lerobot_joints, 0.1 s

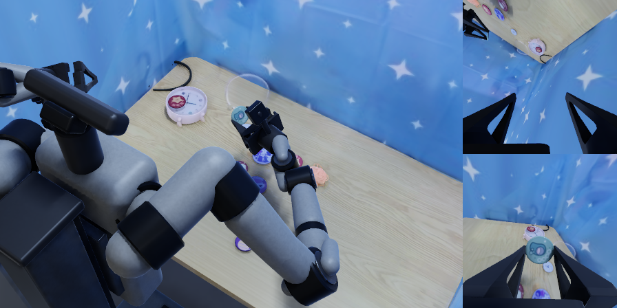R joints -14 52 -37 -112 23 -16 -34, 443 -7 178, 29 95 -13, 93 -25 26, 48. L joints -161 160 -122 -141 -40 -62 -74, 197 269 341, 76 3 -65, -37 83 -41, 89. Camera -330 -496 1177, 52 35 -78, 56 -83 0
{"right_j1.pos": -13.5, "right_j2.pos": 51.7, "right_j3.pos": -37.0, "right_j4.pos": -112.1, "right_j5.pos": 23.4, "right_j6.pos": -15.7, "right_j7.pos": -33.7, "right_grip.pos": 54, "left_j1.pos": -161.4, "left_j2.pos": 160.1, "left_j3.pos": -122.5, "left_j4.pos": -141.1, "left_j5.pos": -40.1, "left_j6.pos": -62.4, "left_j7.pos": -73.8, "left_grip.pos": 99}

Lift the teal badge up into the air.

{"right_j1.pos": -10.4, "right_j2.pos": 52.8, "right_j3.pos": -32.9, "right_j4.pos": -108.6, "right_j5.pos": 26.2, "right_j6.pos": -25.5, "right_j7.pos": -36.1, "right_grip.pos": 4, "left_j1.pos": -161.4, "left_j2.pos": 160.1, "left_j3.pos": -122.5, "left_j4.pos": -141.1, "left_j5.pos": -40.1, "left_j6.pos": -62.4, "left_j7.pos": -73.8, "left_grip.pos": 99}
